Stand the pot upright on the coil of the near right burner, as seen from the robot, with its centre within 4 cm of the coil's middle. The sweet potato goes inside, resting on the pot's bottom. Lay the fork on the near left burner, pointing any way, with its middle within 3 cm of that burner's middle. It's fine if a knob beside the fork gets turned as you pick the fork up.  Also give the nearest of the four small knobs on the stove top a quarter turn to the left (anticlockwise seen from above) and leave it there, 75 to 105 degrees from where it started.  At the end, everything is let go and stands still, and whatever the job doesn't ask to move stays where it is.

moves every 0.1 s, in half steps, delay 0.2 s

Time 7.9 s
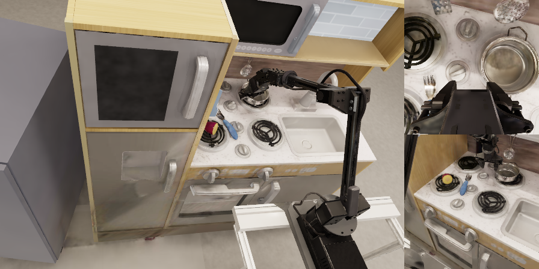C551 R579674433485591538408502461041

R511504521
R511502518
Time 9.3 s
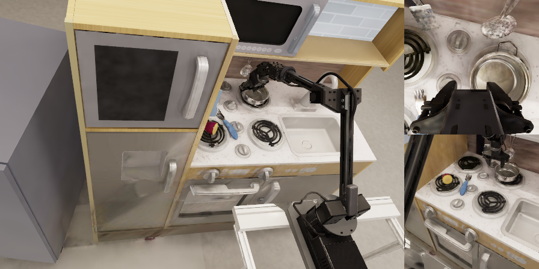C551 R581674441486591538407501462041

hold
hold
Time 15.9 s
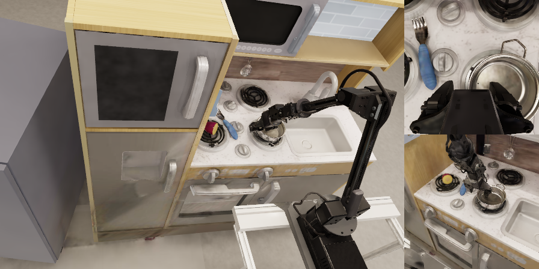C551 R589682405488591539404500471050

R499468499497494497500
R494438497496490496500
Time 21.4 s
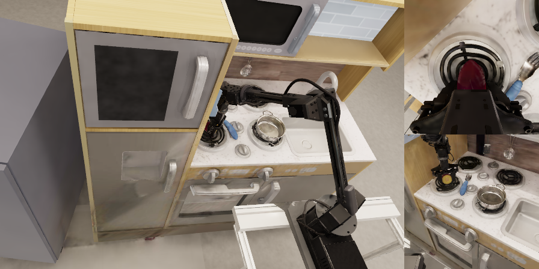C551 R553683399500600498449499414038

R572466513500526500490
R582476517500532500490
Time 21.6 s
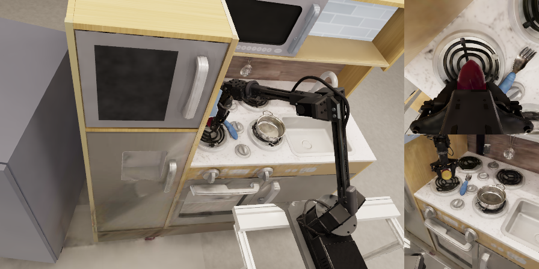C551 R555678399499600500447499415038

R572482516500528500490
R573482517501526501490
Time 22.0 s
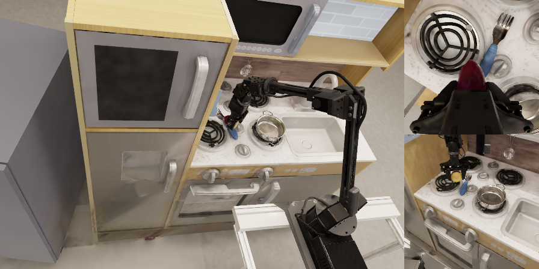C551 R568674400501600497435499424038

R580482518501530501490
R582482517501532501490
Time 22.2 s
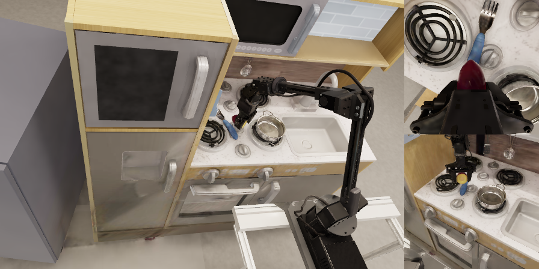C551 R574674401501600498429499429038

R579484514501530501490
R580488515503530503490
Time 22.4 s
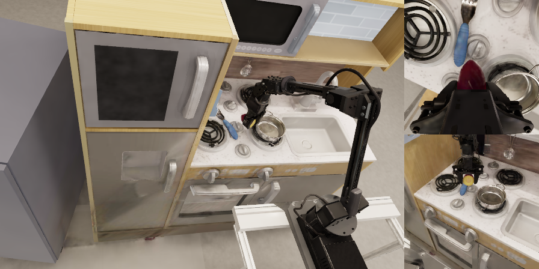C551 R581673402501600497424499435038

R580490515503532503490
R559492512501524501490
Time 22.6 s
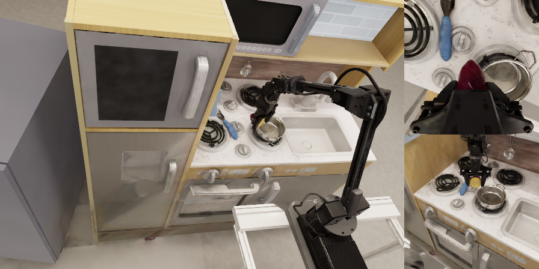C551 R588672403501600498419499442038

R546506509501514501490
R537520506501508501490
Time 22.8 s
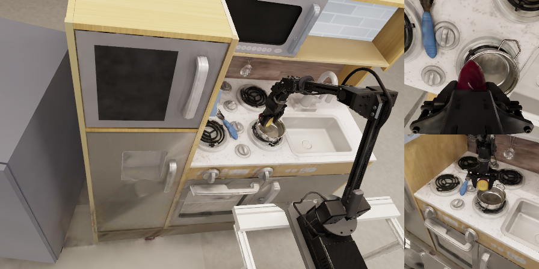C551 R595672404501600498414499448038

R528518501
R517522499
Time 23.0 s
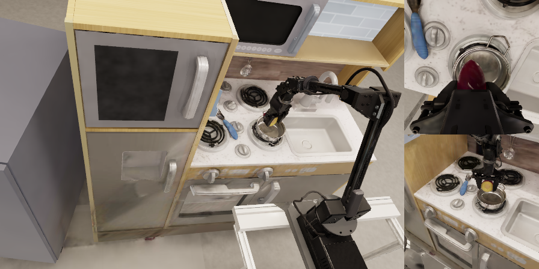C551 R598672405500600500413500452038

R508526500
R507526498
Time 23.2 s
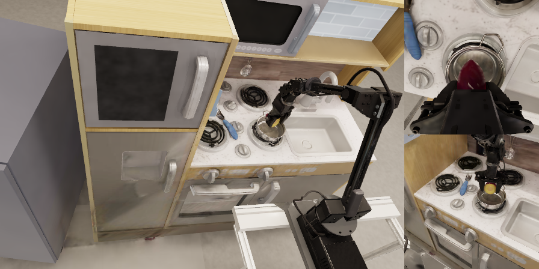C551 R600674406500600500412500453038

R507524498
R507520498
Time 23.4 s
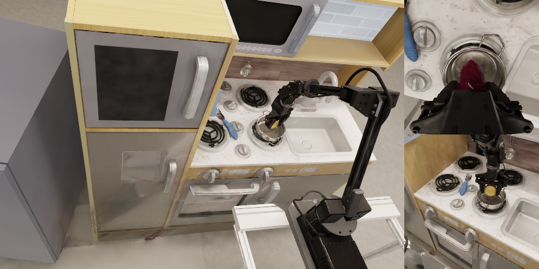C551 R600676406500600500412500453038

R507518498
R507516498
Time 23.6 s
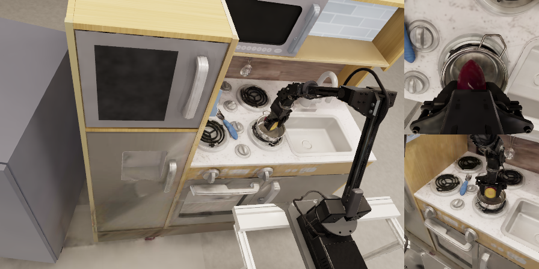C551 R600678406500600500412500453038

R505516497
R505514497
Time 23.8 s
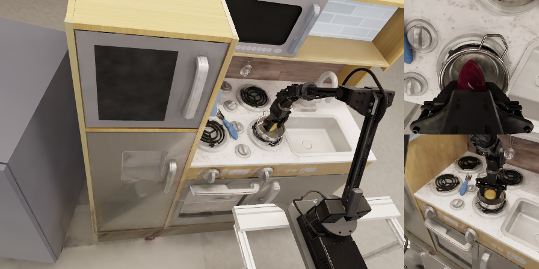C551 R600680406500600500412500453038

R507508498
R506504500
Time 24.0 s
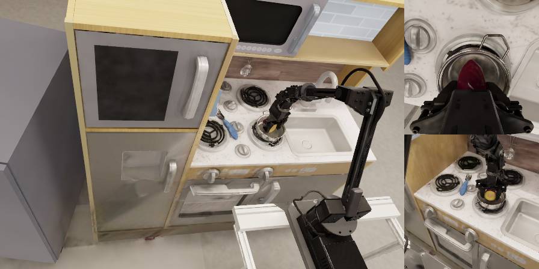C551 R600681406500600500412500453038

R504502498
R506500500
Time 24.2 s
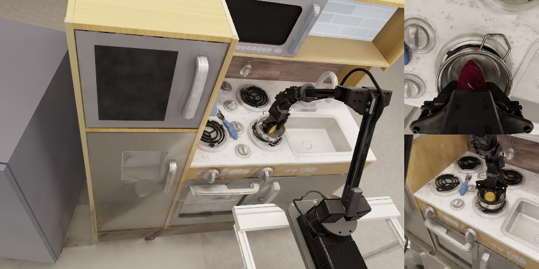C551 R600682405500600500412500453038

R506500500
R506500500
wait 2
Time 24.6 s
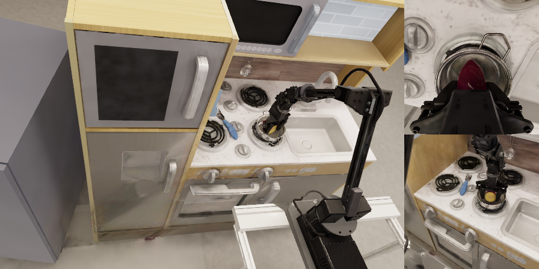C551 R601682405500600500412500453038

hold
hold
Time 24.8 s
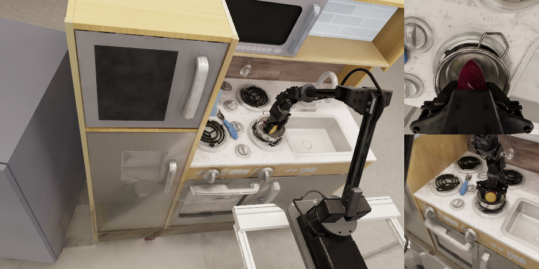C551 R601682405500600500412500453038

hold
R500500500499500501514
R499500499499500501508
R499500499500500500507
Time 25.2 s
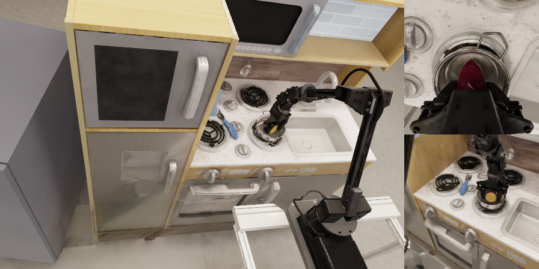C551 R601682406500600500412500453038

hold
hold
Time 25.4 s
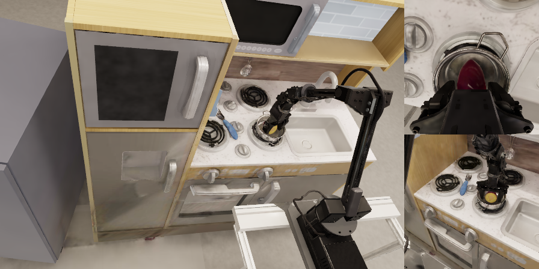C551 R601682406500600500412500453046

hold
R497470500
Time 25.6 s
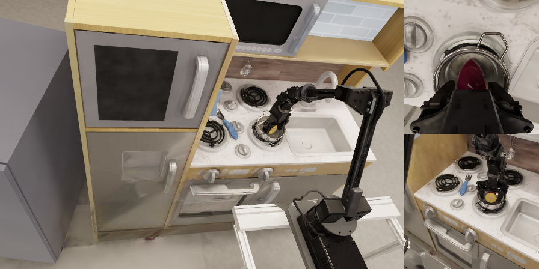C551 R601682406500600500412500453046

R497438500
R483438504
R469452510
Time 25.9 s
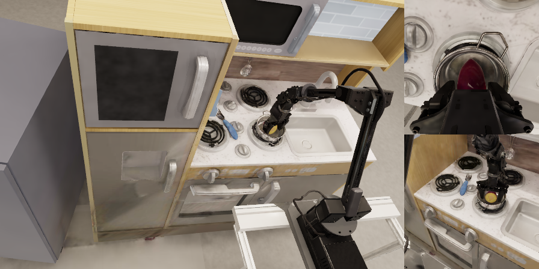C551 R601680405500600499412500453046

R445480513
R427496515
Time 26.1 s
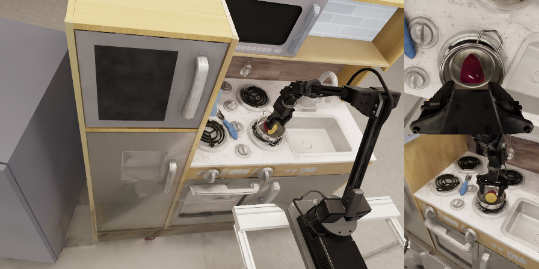C551 R601675405500600499411499454046

R442500507
R441510503496494499500
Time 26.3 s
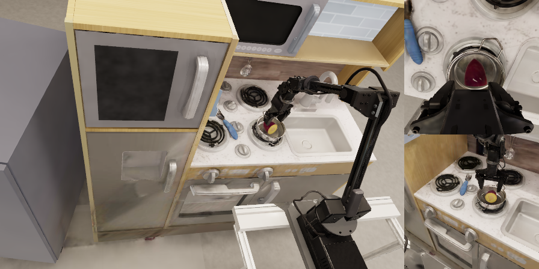C551 R597672408500600501410500455046

R433512509
R430514510
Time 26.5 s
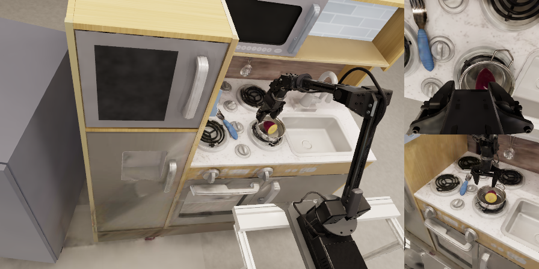C551 R592673409499600501411500454046

R428520505
R432524507
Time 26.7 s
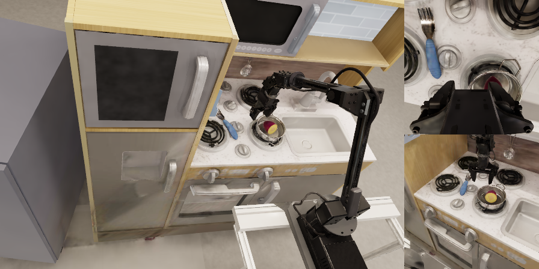C551 R586673411499600501411500455046

R441522503
R452522500
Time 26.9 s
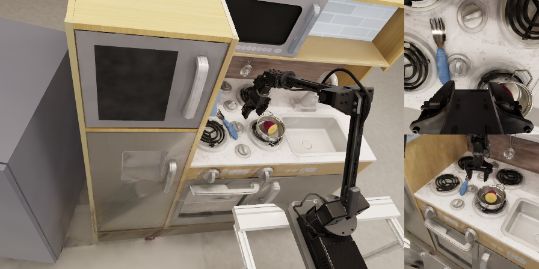C551 R580675412499600501411500455046

R460520499
R467518498
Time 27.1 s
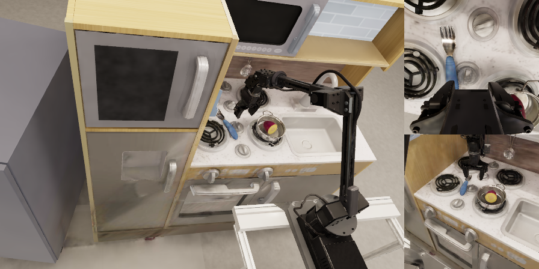C551 R575677413499600501411499454046

R473516497
R479512497
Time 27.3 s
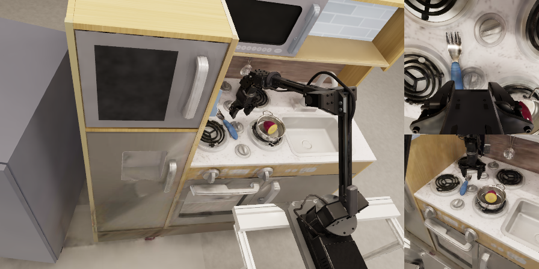C551 R572679414499600501411499454046

R480510498
R481510497
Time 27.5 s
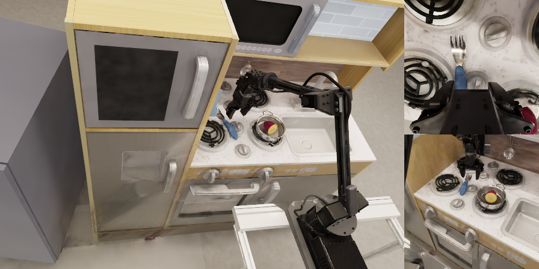C551 R570680414499600501411499454046

R481510497
R483510498
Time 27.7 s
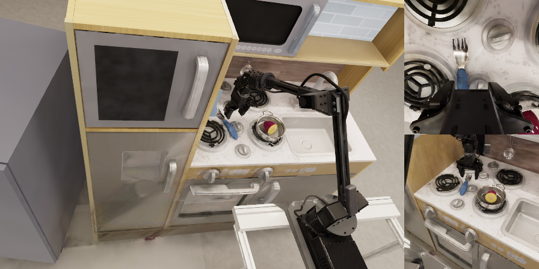C551 R569681415499600500411499454046

R486508495
R491504495
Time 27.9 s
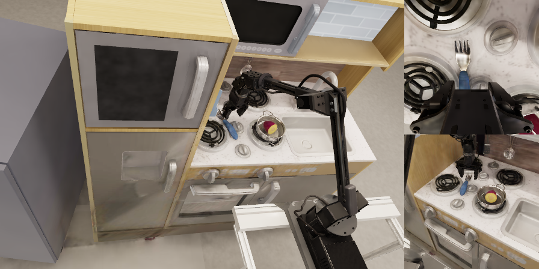C551 R567682415499600500411499454046

R493500496
R494500495
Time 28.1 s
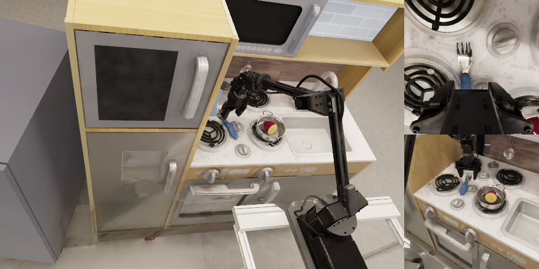C551 R567682415499600500411499454046

R494500495
R494502495
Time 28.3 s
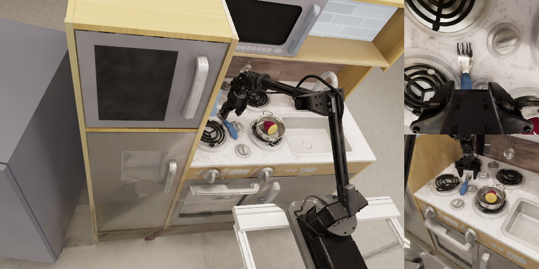C551 R567682415499600500411499454046

R496500496
hold
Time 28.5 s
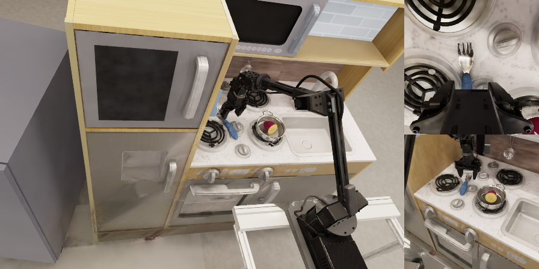C551 R566682415499600500411499454046

hold
hold
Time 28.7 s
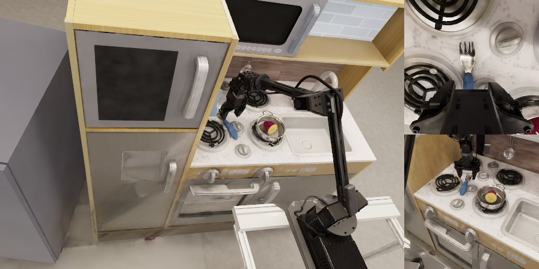C551 R566682414499600499411499453046

hold
R499510501500500500478
R499518501500500500478
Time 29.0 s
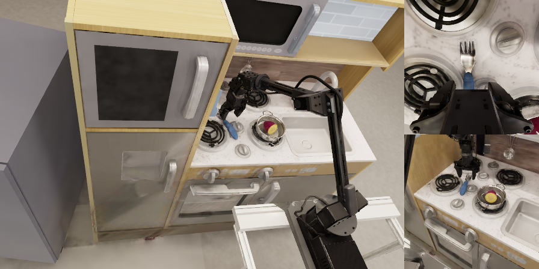C551 R566682414499600499411499454046

R500524497500500500488
R499520499
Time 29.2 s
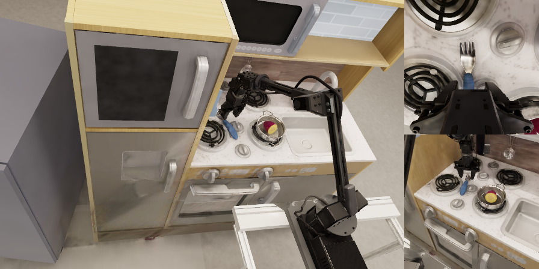C551 R566683414500600499411499454031

R497518500
R497518503
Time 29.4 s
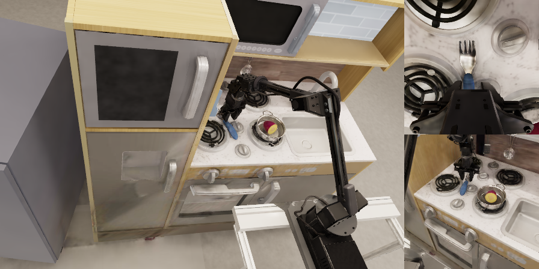C551 R566685414500600498411499454025

R499518501
R497516503
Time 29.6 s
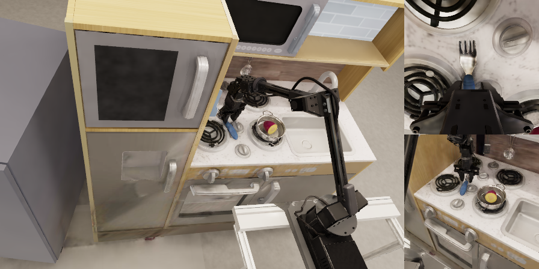C551 R566687413501600497411499454025

R497508503
R499506501
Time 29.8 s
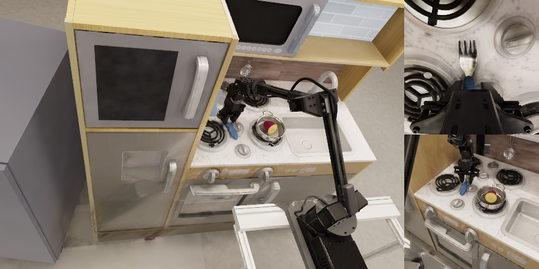C551 R566688413501600497411499453025

R497502503
R497502503
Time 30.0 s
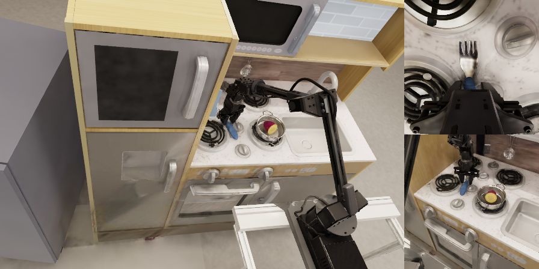C551 R566689413501600497411499453025

R497502503
R497504503
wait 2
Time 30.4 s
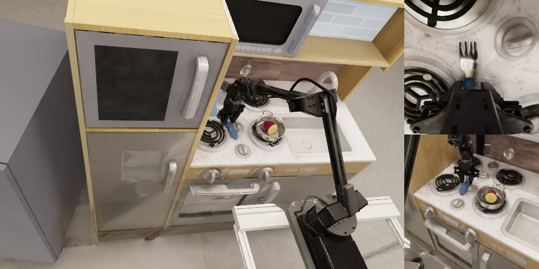C551 R566689413500600498411499453025

hold
hold
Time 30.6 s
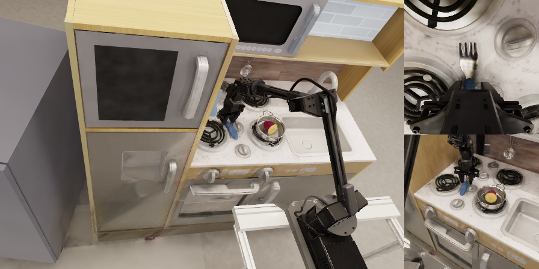C551 R566689414500600498411499453025

R501502499500500500476
R500500500500500500476
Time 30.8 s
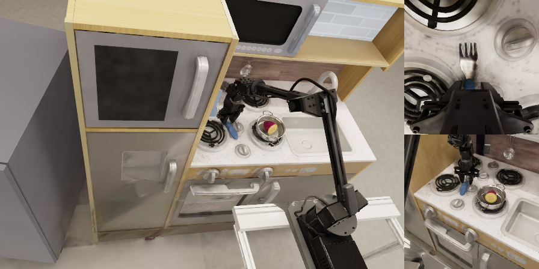C551 R566689414500600498411499453025

R503500500500500500483
R501500499500500500483
